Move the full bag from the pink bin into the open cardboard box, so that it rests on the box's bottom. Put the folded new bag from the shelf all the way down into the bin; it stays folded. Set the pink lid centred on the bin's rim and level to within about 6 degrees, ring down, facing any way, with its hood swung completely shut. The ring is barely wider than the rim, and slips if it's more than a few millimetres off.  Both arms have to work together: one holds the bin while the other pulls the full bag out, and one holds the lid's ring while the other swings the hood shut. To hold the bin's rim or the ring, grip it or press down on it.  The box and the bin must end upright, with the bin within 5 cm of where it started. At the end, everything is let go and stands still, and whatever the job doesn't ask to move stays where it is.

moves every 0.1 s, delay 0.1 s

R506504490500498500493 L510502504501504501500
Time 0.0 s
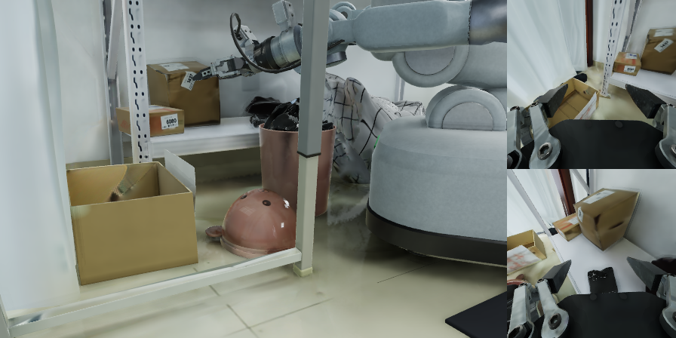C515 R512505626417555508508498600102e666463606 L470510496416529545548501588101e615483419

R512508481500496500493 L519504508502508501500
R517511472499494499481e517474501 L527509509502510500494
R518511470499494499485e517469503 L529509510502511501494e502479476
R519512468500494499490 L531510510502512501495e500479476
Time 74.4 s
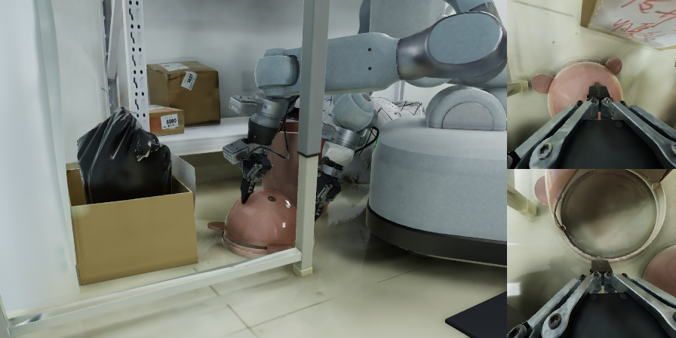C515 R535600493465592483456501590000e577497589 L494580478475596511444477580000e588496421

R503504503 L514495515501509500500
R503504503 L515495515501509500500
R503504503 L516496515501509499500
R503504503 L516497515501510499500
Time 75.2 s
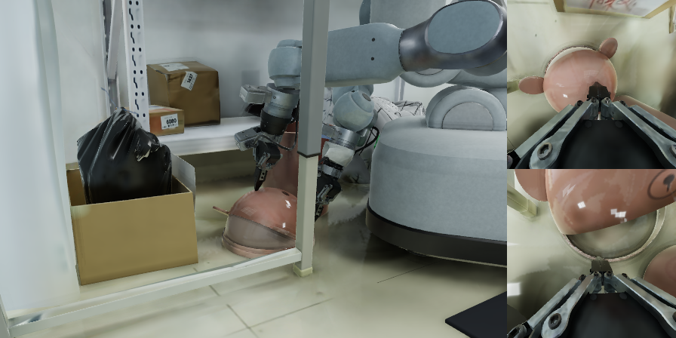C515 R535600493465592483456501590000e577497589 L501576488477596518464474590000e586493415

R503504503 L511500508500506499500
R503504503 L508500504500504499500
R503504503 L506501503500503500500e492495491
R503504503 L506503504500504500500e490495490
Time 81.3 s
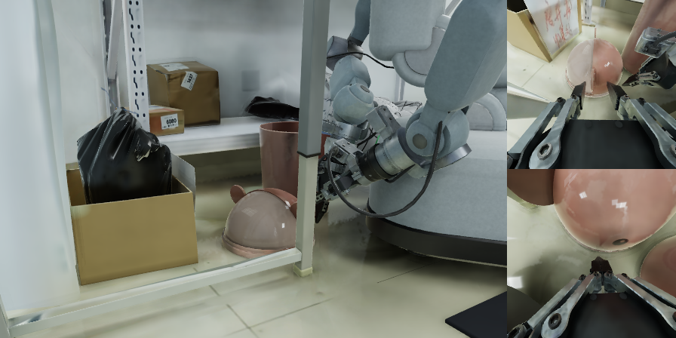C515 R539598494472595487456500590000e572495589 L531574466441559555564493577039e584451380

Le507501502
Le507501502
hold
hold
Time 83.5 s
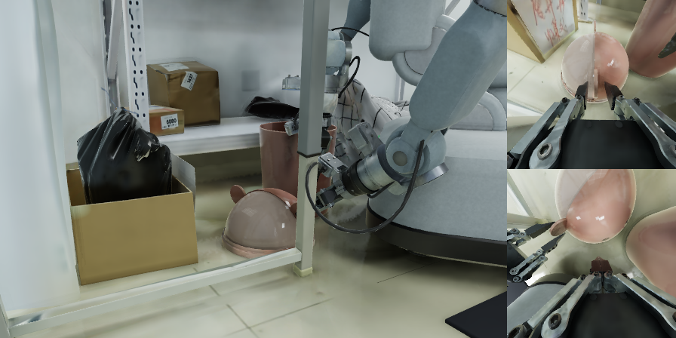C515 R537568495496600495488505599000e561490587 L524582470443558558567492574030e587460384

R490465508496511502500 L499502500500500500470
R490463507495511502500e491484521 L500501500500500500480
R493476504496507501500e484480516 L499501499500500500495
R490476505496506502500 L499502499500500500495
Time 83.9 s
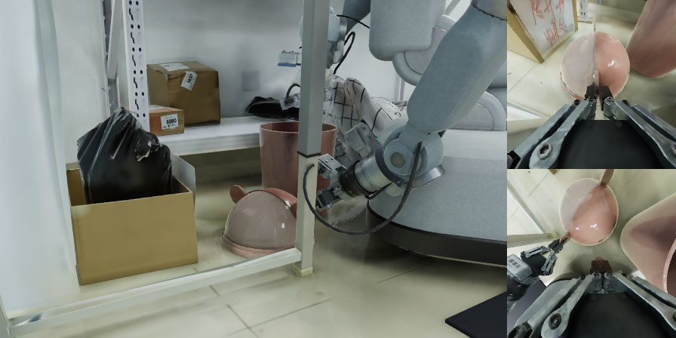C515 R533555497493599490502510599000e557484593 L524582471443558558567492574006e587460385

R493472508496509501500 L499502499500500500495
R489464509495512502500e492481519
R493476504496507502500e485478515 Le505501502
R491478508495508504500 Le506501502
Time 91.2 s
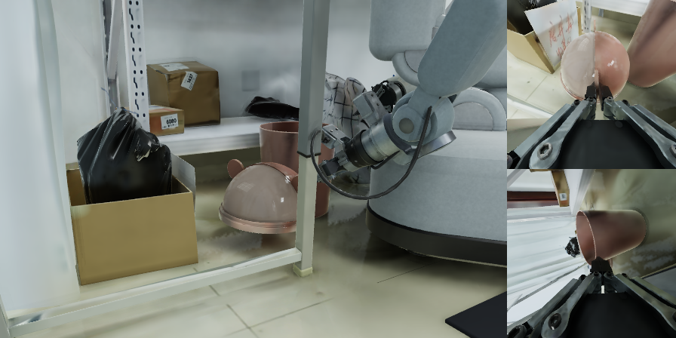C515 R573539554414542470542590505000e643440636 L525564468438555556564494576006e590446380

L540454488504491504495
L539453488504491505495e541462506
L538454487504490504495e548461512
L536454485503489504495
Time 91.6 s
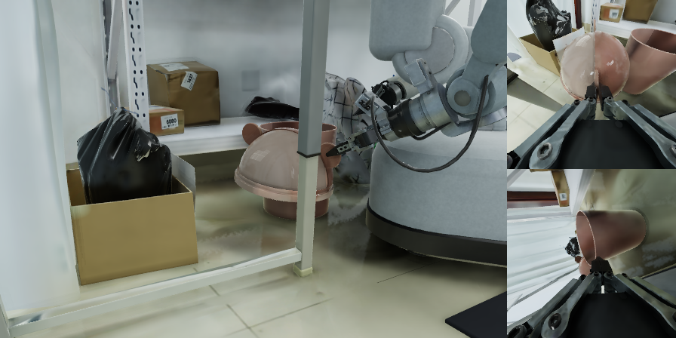C515 R573539554414542470542590505000e643440636 L539545464428546551555493583006e602432380

L530457493503494504495
L525461501503498504495
L511467518503506503495e547468530
L500471528501511503495e515479511
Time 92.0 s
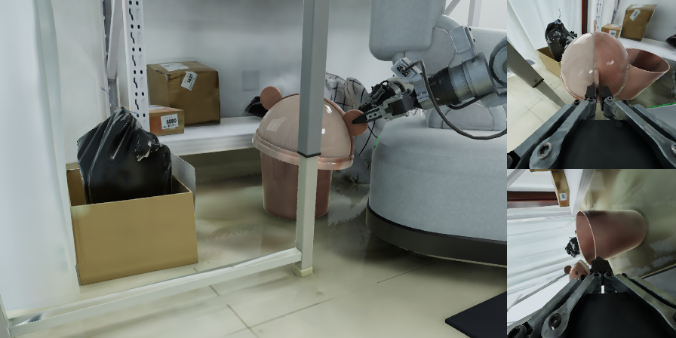C515 R573539554414542470542590505000e643440636 L551527465423539551552492585006e617418387

L490477533501514503495
L492481536502514501495
L493484533501513501495
L493484533501513501495e485500491
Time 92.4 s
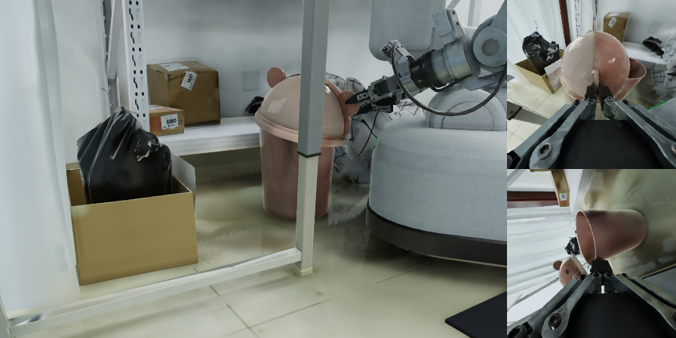C515 R573539554414542470542590505000e643440636 L548520478434537565568492573006e616415386

L493484534501514501495e484502491
L491484532501513501495
L490485533500514501495
L489487535499515501495
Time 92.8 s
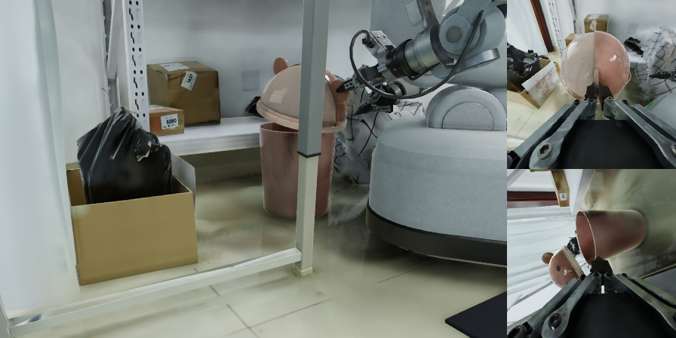C515 R573539554414542470542590505000e643440636 L545515491448537577581493558006e608417382

L491489527500511501495
L490493525498510499495e481512493
L490500526494512497495e474516491
L485498530493514499495
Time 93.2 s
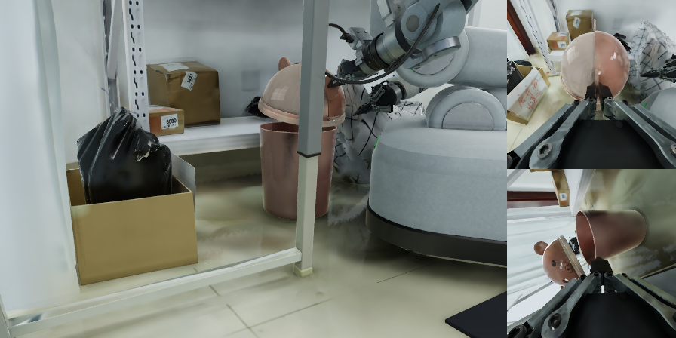C515 R573539554414542470542590505000e643440636 L542515502463542583589493544006e596422377

L485499530493514499495
L490497519497508499495
L492497517497507499495
L494503516495508498495
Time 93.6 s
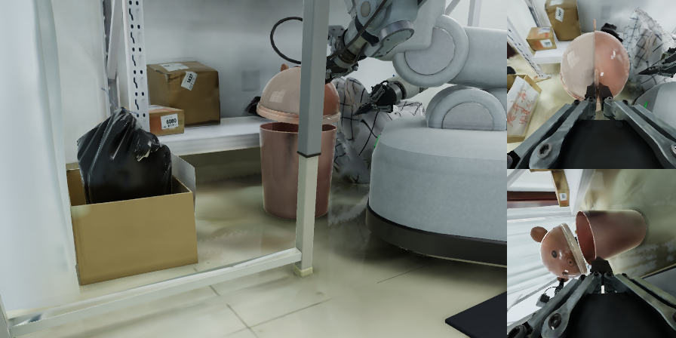C515 R573539554414542470542590505000e643440636 L538516510476550583595493532006e584430375

L492500518496509499495
L496499511498505500495
L497499509498504500495
L498501509497504499495
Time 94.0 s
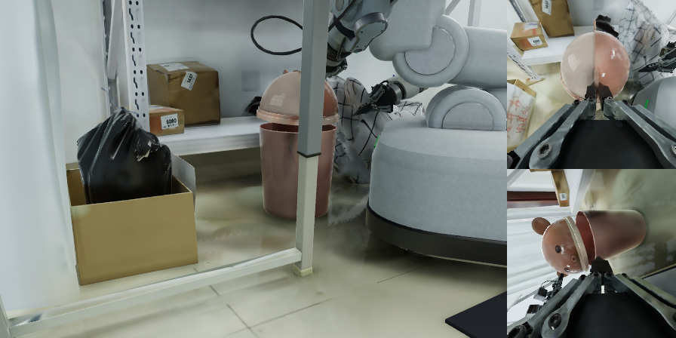C515 R573539554414542470542590505000e643440636 L535516515483554582597493524006e574436375

L497500510498505499495
L498500509499504499495
L497501507498503499495
L497502506498503499495
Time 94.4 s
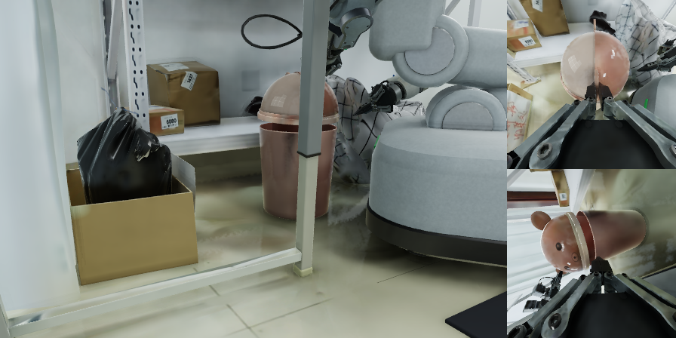C515 R573539554414542470542590505000e643440636 L534516518489557582598493519006e570441376

L497502507498504499495
L498502504
L499501502
hold
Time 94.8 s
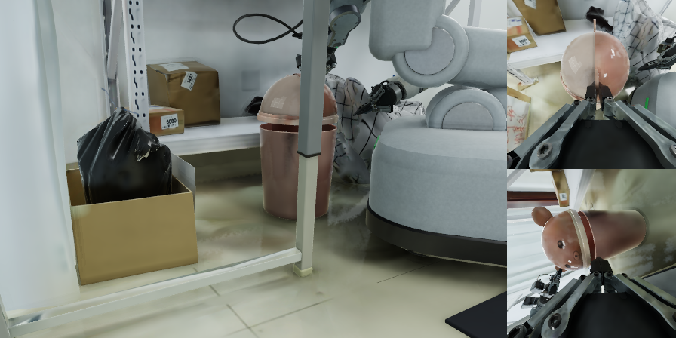C515 R573539554414542470542590505000e643440636 L533516520492558581599493515006e567444377

L501501499
L501501499
L501502499
L501501499
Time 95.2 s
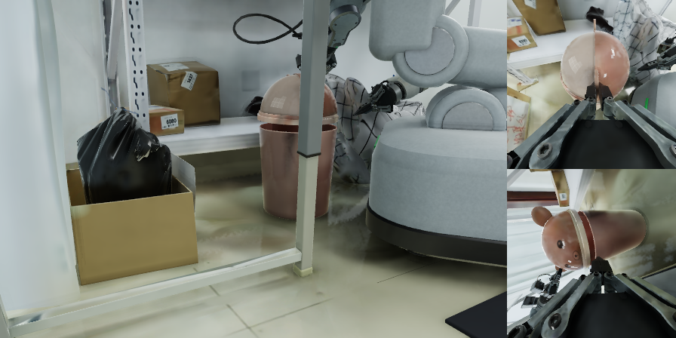C515 R573539554414542470542590505000e643440636 L533517520492558581599492515006e567444377

hold
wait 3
L500503500
L500505500
L500507500
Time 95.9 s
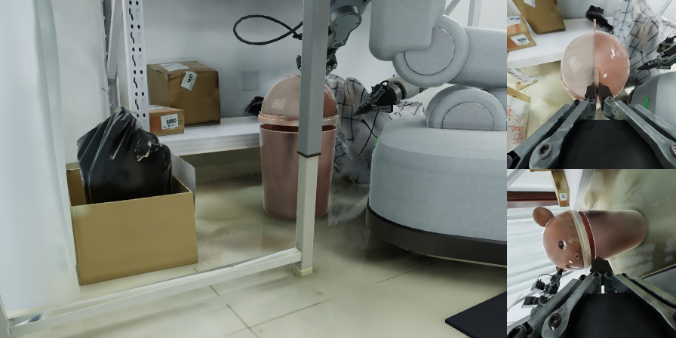C515 R573539554414542470542590505000e643440636 L533518520492559581599492515006e567445377

L500507501
L500506501
L500505501
L499504501
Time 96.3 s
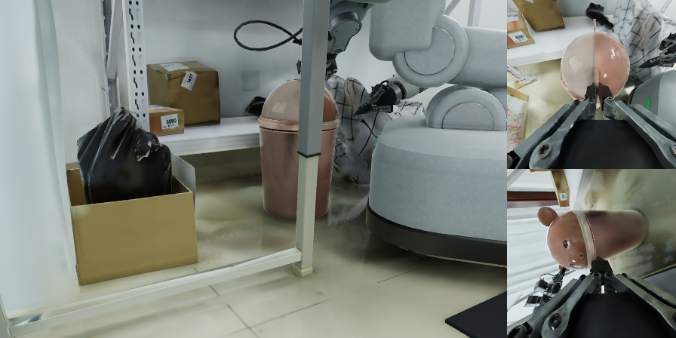C515 R573539554414542470542590505000e643440636 L534520520492559581598492515006e568446377

L499503500
hold
hold
hold
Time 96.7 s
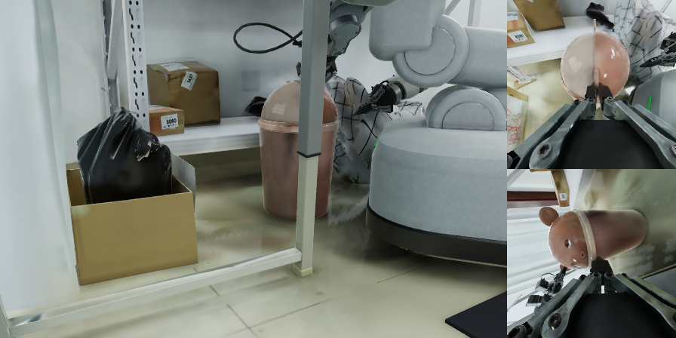C515 R573539554414542470542590505000e643440636 L533521520492558581599492515006e568447377

L500500501500500501514
L500500500500500500511
L500500500500500500508
hold
hold
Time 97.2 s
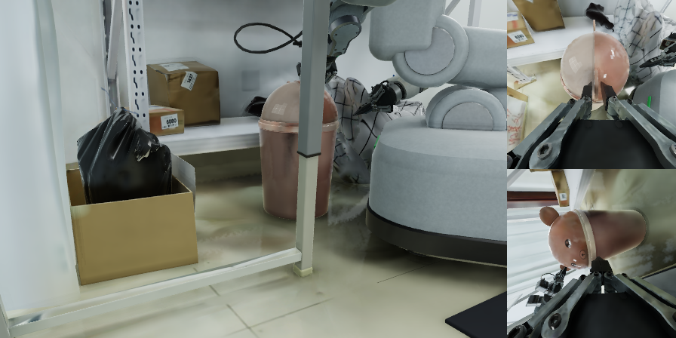C515 R573539554414542470542590505000e643440636 L534521520492558581599492515015e568447378

hold
hold
L500500500500500500516
L500500500500500500516
L500500500500500500512
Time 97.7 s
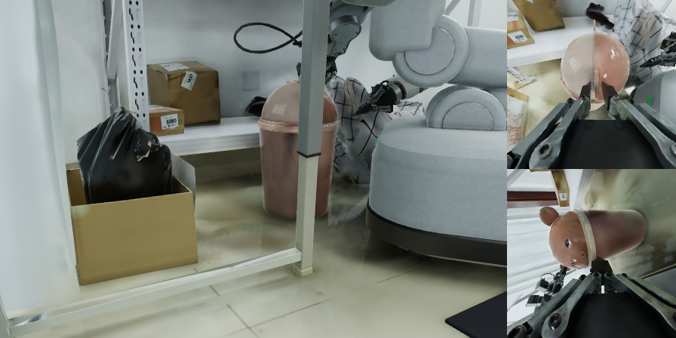C515 R573539554414542470542590505000e643440636 L534521520492558581599492515028e568447378

hold
hold
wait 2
L499495503502500500500
L499490505504500500500
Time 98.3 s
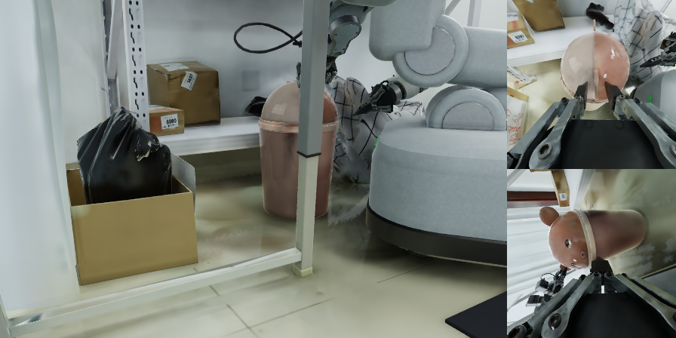C515 R573539554414542470542590505000e643440636 L533521520492558581599492515031e569447377

L498484508507500500500
L499481510509500501500
L499479511510500501500
L499479510509500500500
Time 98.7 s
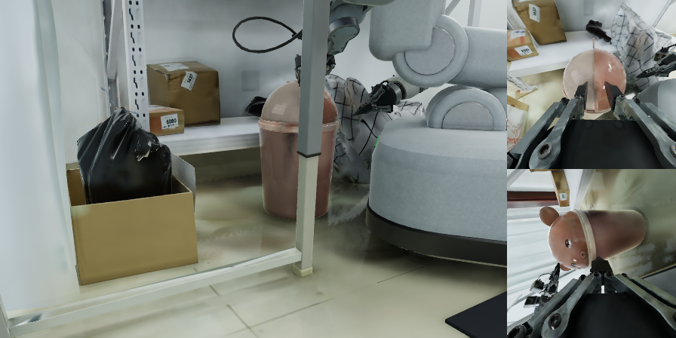C515 R573539554414542470542590505000e643440636 L533512525491547588599493514031e570447377

L498488506505499500500
L499497502
hold
L502500500
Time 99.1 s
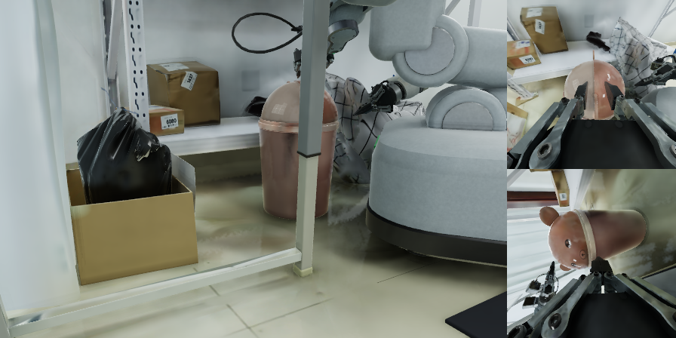C515 R573539554414542470542590505000e643440636 L532509526490543590599492514031e571448378

hold
hold
hold
hold
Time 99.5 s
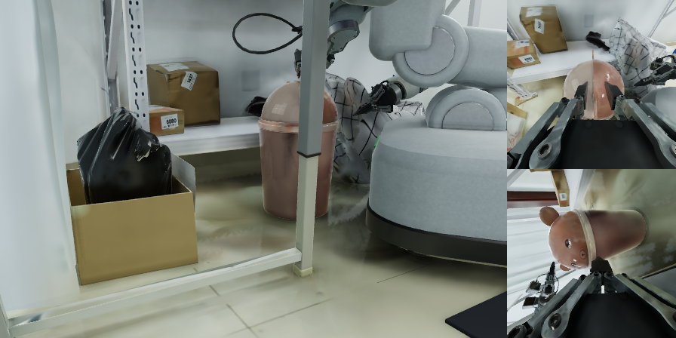C515 R573539554414542470542590505000e643440636 L532509526491543590599492514031e571447378

hold
hold
hold
hold
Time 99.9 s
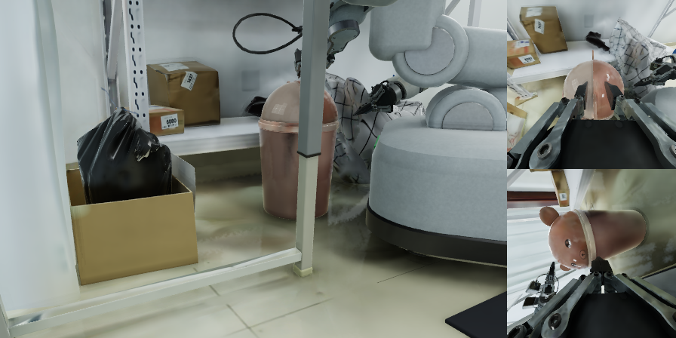C515 R573539554414542470542590505000e643440636 L532509526491543590599492514031e571447378

hold
hold
hold
hold
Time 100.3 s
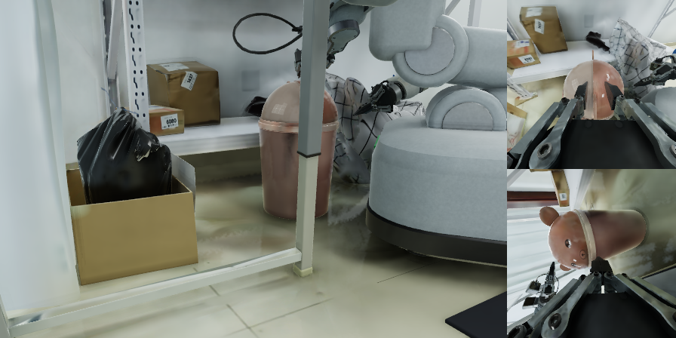C515 R573539554414542470542590505000e643440636 L532509526491543590599492514031e571447378

hold
hold
hold
hold
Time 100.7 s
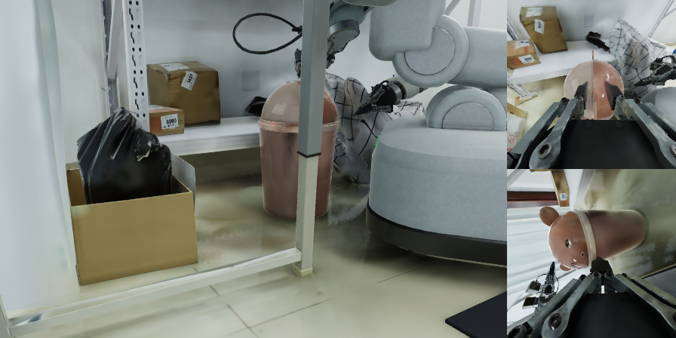C515 R573539554414542470542590505000e643440636 L532509526491543590599492514031e571447378

done
